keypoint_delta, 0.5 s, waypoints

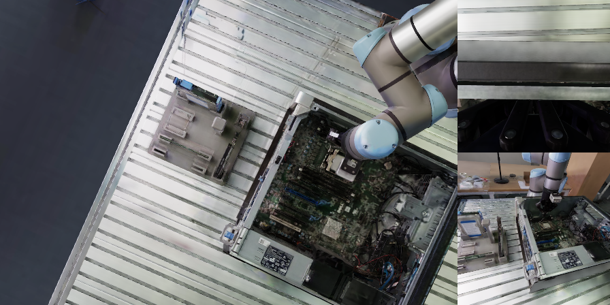R 292 1412 76, 0 100 0, 91 0 -42, 0. Camera 1494, 0 100 4, 100 0 0

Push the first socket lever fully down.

R510516494500500500500500500
